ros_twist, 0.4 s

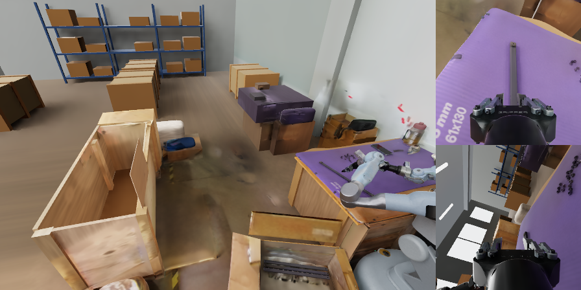R 569 -71 763, 75 66 -6, 17 -28 -95, 44. L 569 143 720, 59 -3 -81, 25 -94 22, 29. Camera -421 1371 1718, 83 -18 -53, -22 -98 0

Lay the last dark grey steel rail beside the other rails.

right_twist: {linear: {x: 0.000, y: 0.000, z: 0.000}, angular: {x: 0.00, y: 0.00, z: 0.00}}
right_gripper: {position: 0.045}
left_twist: {linear: {x: 0.004, y: -0.056, z: -0.010}, angular: {x: 0.03, y: -0.01, z: 0.00}}
left_gripper: {position: 0.029}
